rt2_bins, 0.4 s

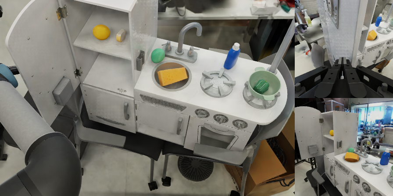R 625 517 344, 66 -57 -50, -65 -76 0, 1. Camera -8 61 1138, 57 3 -82, 6 -100 0

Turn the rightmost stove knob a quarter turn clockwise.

0 124 113 128 128 128 128 255
